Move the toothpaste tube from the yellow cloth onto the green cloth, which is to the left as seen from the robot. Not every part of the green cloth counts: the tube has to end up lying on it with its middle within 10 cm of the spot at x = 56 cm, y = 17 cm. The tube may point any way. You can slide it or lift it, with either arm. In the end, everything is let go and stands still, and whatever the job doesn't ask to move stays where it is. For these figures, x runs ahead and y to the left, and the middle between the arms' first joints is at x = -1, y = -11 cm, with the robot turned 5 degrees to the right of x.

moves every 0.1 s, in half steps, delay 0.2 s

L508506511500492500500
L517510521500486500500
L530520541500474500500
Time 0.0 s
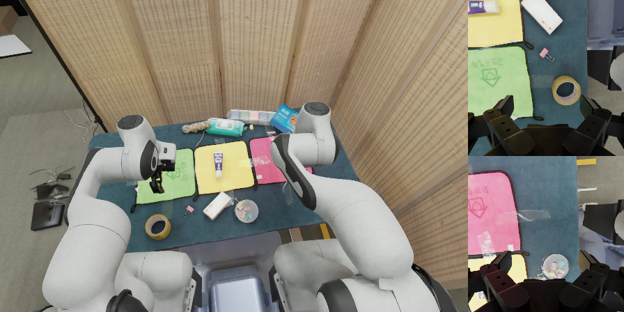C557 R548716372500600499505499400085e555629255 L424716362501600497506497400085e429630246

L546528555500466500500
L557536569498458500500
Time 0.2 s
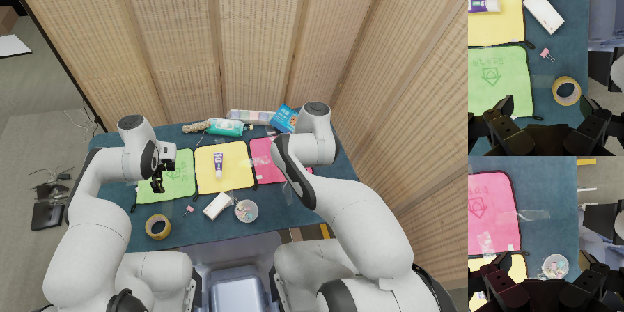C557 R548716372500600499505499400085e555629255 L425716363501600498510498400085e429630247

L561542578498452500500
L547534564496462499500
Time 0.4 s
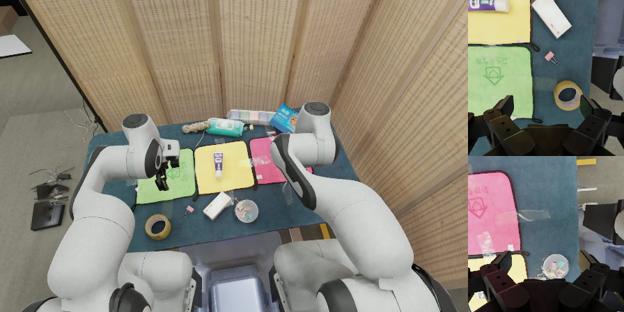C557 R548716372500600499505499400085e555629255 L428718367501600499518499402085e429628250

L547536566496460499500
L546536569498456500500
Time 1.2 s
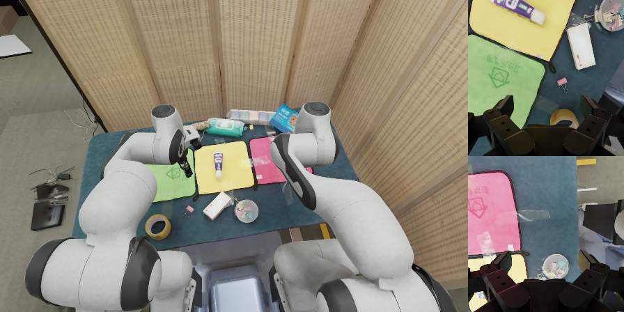C557 R548716372500600499505499400085e555629255 L441726383500600499554499416085e432623271

L540534556498464498500
L546540561498460498500
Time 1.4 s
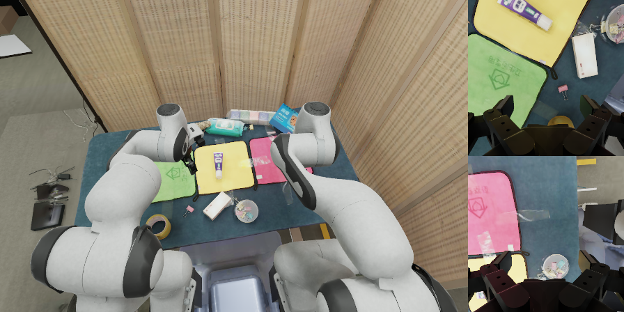C557 R548716372500600499505499400085e555629255 L444729387500600499561499420085e432622276

L547544568498458500500
L538536556500464500500
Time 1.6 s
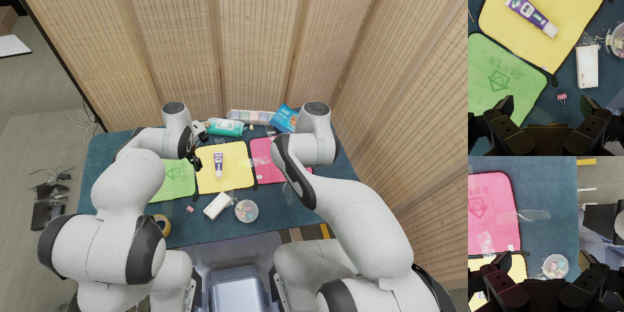C557 R548716372500600499505499400085e555629255 L447731391501600499568499427085e433622282

L541542563500462502500
L543546567500458502500
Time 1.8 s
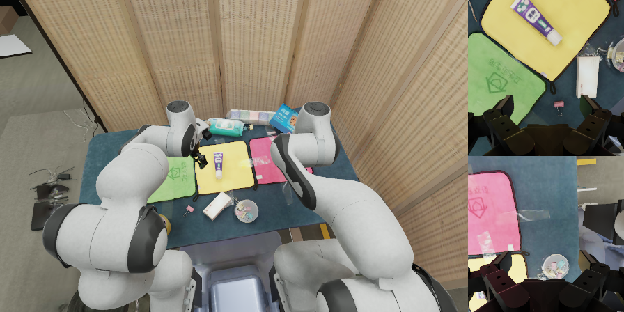C557 R548716372500600499505499400085e555629255 L450733395501600499575498434085e433622287

L532540557500464502500
L537546562498462502500
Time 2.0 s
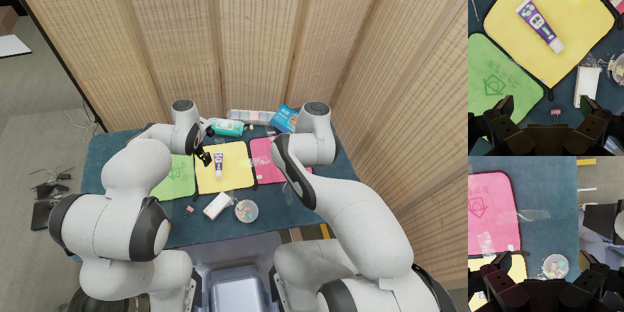C557 R548716372500600499505499400085e555629255 L453736398501600500580499441085e433622292

L541552567498458502500
L534544558500466500500
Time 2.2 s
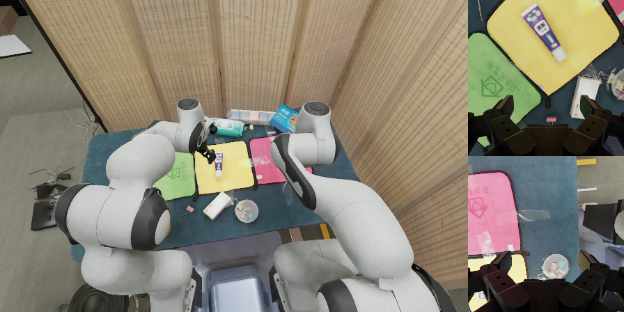C557 R548716372500600499505499400085e555629255 L456738402501600500586499448085e433623297

L540550560500464500500
L543556563500460500500
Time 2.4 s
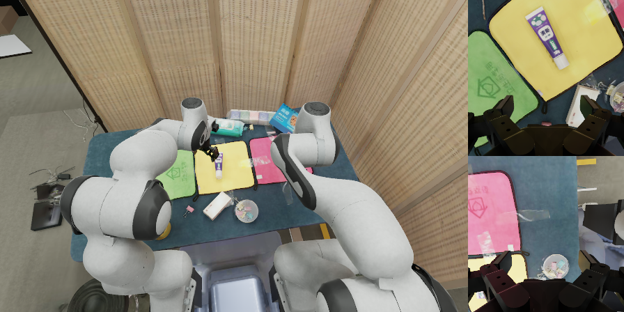C557 R548716372500600499505499400085e555629255 L458741406501600499590499457085e432624302

L537548552500466502500
L541556552500464502500
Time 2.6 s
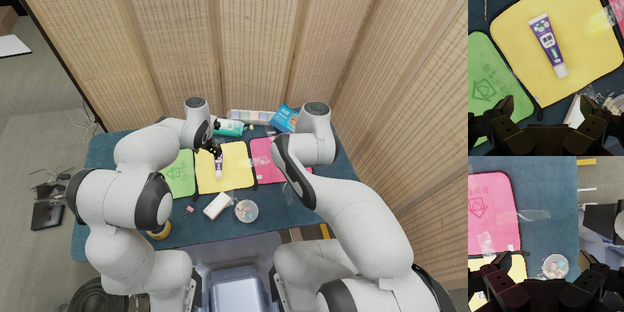C557 R548716372500600499505499400085e555629255 L461744409501600499594499465085e432626308

L539558550500464500500
L535556548500466500500
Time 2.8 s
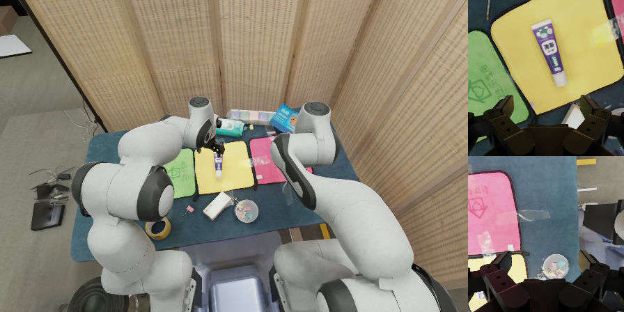C557 R548716372500600499505499400085e555629255 L463747413501600499596499473085e432628313

L528556543500468500500
L521552537500472502500
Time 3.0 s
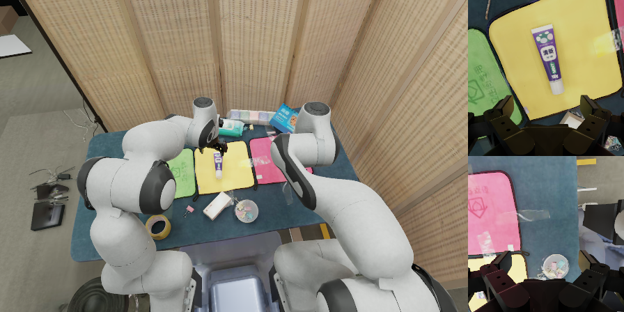C557 R548716372500600499505499400085e555629255 L466751415501600499598499482085e432630317

L516546531502476502500
L512538526502480502500
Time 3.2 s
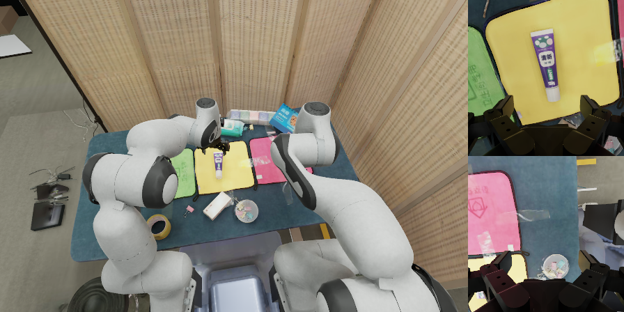C557 R548716372500600499505499400085e555629255 L468754418501600499599499489085e433632321

L511532522502484502500
L508528517502486502500
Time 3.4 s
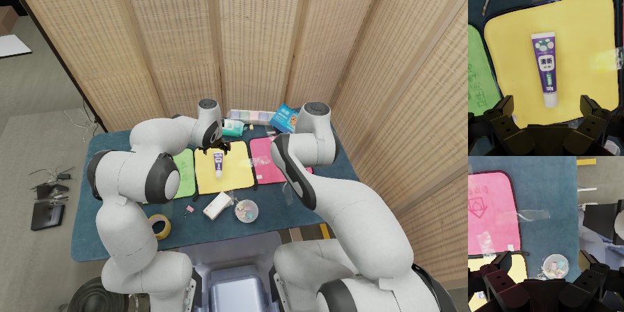C557 R548716372500600499505499400085e555629255 L469757419501600499600499495085e433633324

L506526515502488502500
L504526513502488502500
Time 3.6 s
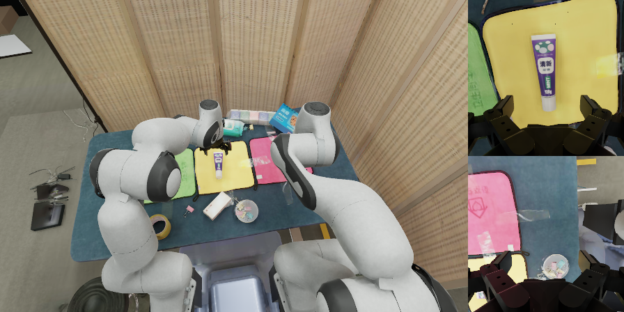C557 R548716372500600499505499400085e555629255 L470759420501600499600499499085e433634326

L503528510502488502500
L503524510502490502500
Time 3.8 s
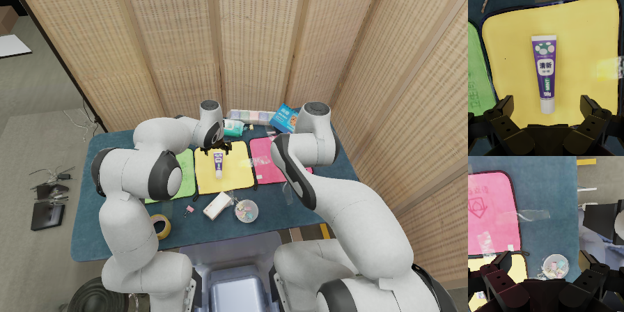C557 R548716372500600499505499400085e555629255 L470760421501600499600499501085e434635327

L503520508502494502500
L503514508
